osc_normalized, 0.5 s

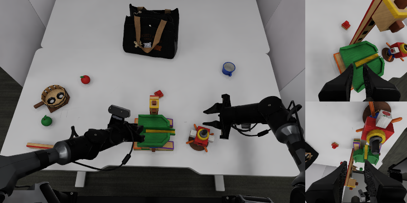R 275 -193 169, 21 60 -77, -98 11 -18, 35. L 248 50 128, 48 -51 -72, -41 -85 33, 19. Camera -3 -9 848, 44 1 -90, 3 -100 0

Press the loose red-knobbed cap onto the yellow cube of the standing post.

[-0.201, -0.253, -0.258, 0.045, 0.160, -0.169, 0.11, 0.156, 0.109, -0.039, -0.147, 0.188, 0.188, 0.61]
